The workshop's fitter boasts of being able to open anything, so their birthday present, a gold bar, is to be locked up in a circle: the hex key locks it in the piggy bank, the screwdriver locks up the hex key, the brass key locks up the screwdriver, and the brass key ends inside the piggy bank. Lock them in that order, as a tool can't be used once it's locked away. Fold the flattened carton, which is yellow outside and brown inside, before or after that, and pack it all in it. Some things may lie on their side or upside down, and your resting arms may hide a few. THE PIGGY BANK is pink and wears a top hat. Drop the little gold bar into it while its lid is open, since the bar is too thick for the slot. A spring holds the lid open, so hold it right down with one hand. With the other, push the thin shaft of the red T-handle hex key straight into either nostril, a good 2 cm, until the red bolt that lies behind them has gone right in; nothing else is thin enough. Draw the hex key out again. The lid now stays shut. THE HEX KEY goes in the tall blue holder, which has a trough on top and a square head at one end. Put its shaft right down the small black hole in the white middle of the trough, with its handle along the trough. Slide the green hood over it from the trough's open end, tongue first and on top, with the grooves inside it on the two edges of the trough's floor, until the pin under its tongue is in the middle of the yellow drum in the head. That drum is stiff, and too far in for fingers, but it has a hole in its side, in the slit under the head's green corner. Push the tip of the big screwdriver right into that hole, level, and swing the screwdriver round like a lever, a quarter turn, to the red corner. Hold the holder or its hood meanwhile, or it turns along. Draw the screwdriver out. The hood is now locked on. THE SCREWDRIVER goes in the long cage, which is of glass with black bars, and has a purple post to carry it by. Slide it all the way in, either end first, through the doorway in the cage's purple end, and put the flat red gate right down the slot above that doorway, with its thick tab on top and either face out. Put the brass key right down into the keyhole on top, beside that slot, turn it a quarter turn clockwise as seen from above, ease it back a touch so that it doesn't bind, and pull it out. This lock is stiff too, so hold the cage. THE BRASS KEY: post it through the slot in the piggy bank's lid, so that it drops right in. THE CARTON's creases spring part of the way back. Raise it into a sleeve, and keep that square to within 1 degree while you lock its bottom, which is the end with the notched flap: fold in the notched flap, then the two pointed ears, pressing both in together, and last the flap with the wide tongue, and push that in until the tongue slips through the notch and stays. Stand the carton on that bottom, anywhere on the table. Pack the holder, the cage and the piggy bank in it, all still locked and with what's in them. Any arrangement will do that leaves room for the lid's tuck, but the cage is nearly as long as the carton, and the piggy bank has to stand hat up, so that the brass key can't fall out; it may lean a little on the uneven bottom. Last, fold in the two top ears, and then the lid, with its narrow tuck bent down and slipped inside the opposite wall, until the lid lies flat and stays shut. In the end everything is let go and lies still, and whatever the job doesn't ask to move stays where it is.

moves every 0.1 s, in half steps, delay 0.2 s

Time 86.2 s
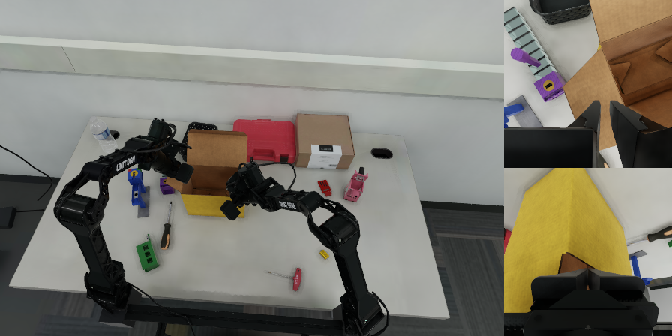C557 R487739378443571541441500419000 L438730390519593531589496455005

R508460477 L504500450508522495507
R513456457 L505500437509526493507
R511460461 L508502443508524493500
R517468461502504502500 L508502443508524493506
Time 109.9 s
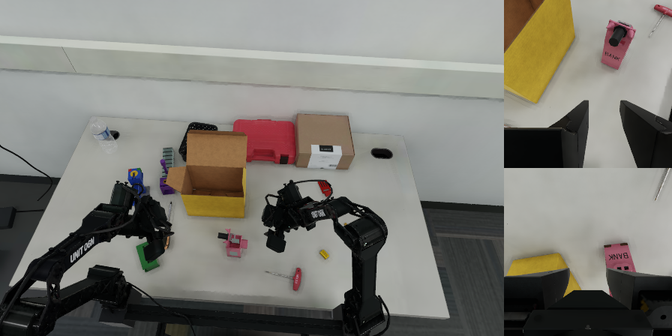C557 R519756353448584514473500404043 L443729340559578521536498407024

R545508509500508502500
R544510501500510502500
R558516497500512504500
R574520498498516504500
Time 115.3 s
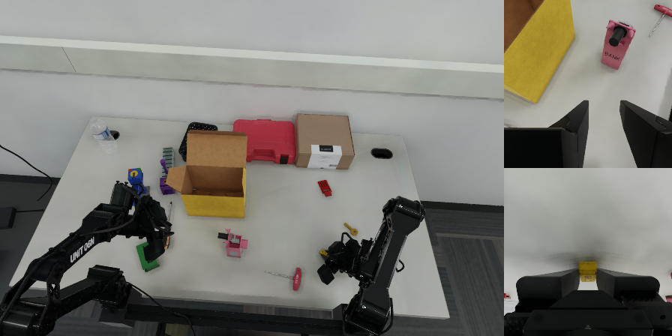C557 R574784341454569556423500436019 L443729340559578521536498407024

hold
hold
hold
R492486499500498498490
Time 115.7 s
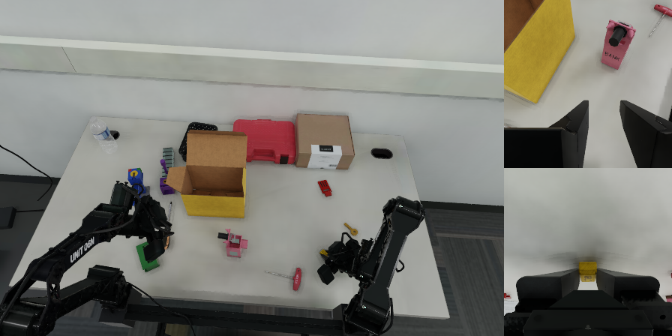C557 R574784341454569556423500436019 L443729340559578521536498407024

R484474497498496498490
R458462499498488498490
R438458501498484496490
R428464500496482494490
R430472502496482494490
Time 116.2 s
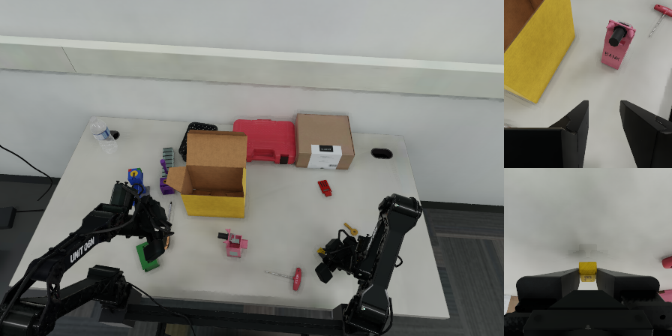C557 R566777341452571552428501431019 L443729340559578521536498407024

R430476502498480494490
R454484500498488496490
R454484502498488496490
R442480505498486496490
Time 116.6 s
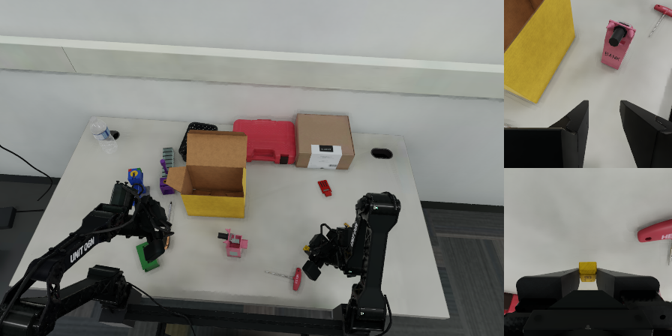C557 R554773341449574544437503422019 L443729340559578521536498407024

R428476504498480494490
R454484504498488496490
R454484502498488496490
R442478503498486496490
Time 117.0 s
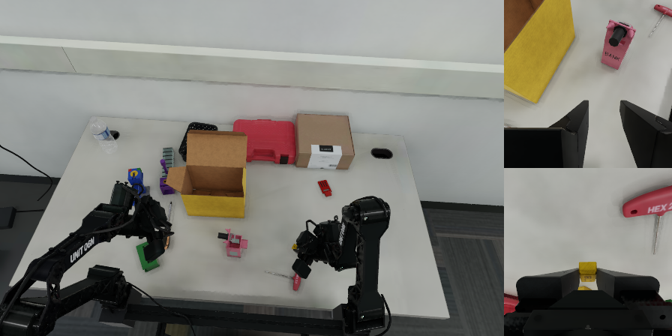C557 R543769341447577536445502416019 L443729340559578521536498407024

R428474502498480494490
R454484502498488496490
R454484504498488496490
R440478503498484496490
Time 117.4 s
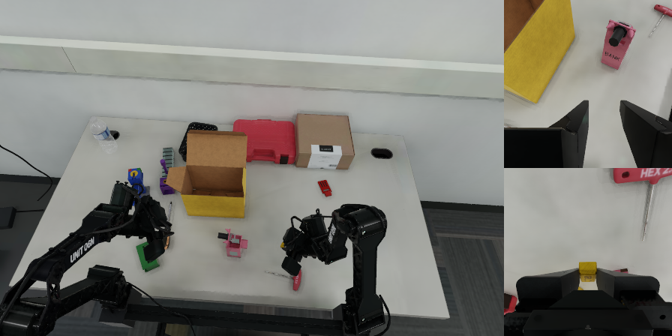C557 R533766342447579530455503411019 L443729340559578521536498407024

R428474502498480494490
R454484500498488496490
R454482502498488496490
R442478503498484496490
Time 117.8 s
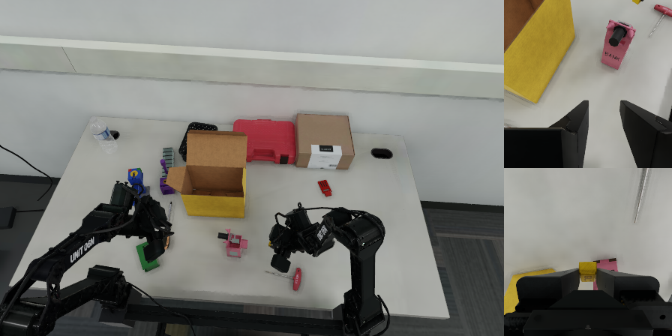C557 R522762342446581523465503406019 L443729340559578521536498407024

R428472504498480494490
R454484502498488496490
R458484501500490496490
R458484499500488496490
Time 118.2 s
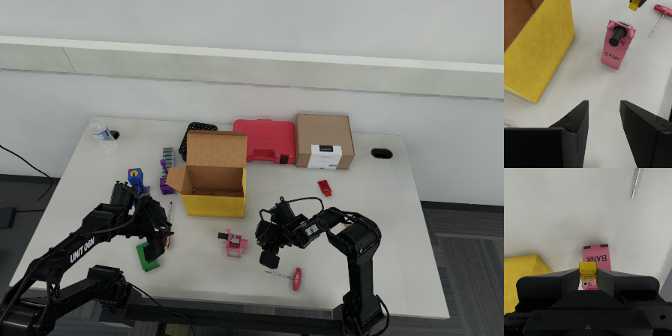C557 R511758342447584515475502403019 L443729340559578521536498407024

R454484502498488496490
R464488501498490498490
R472490500498492498490
R484494499
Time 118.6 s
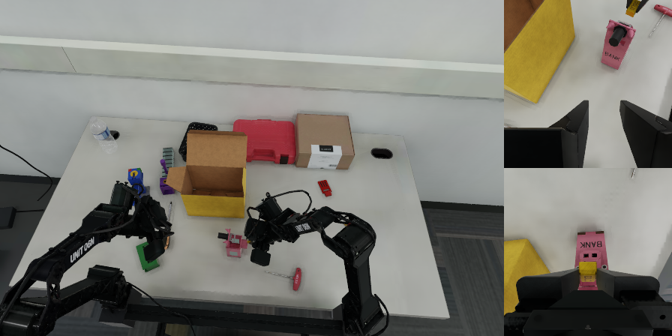C557 R503756343448585511481501402019 L443729340559578521536498407024

R488496499
R486496499500496500490
R484494501
R486494503500496498490
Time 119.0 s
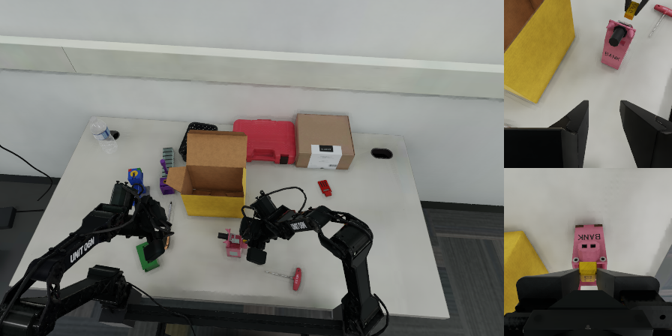C557 R500755343448585509484501401019 L443729340559578521536498407024

R488496501
R488496501500496500490
R488496501
R490496501
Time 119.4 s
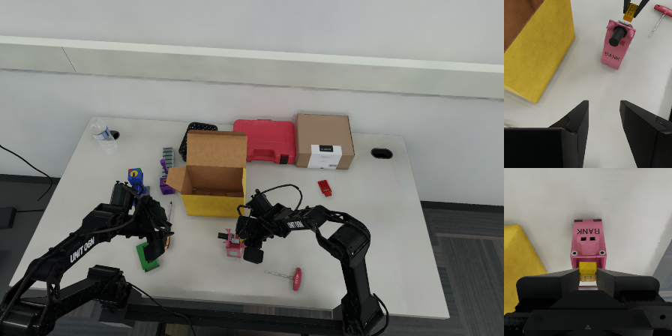C557 R498754343449586508486501401019 L443729340559578521536498407024

R494498498
hold
hold
hold
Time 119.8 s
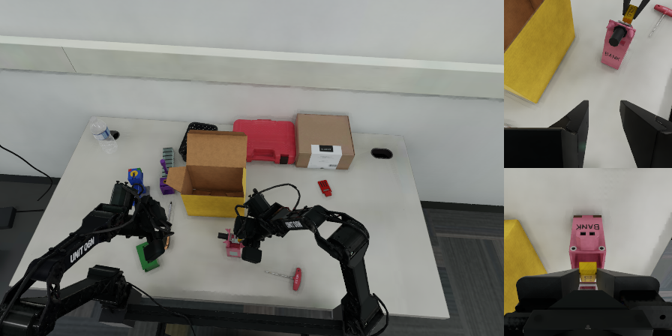C557 R497754343449586507488501401019 L443729340559578521536498407024

R496506502
R490514503
R484520501500498498490
R484522501
R486518503
R490516501
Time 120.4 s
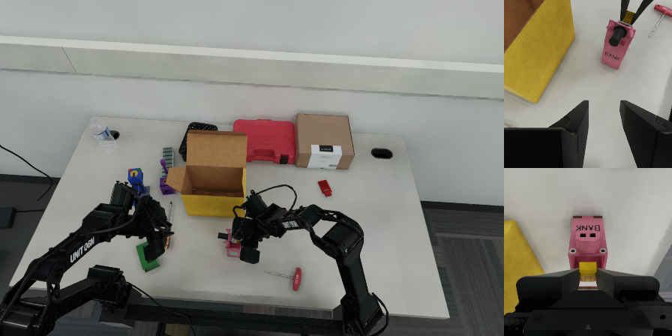C557 R494757343450586506489501401019 L443729340559578521536498407024

R492510501
R492510503
R494510502
R494508502
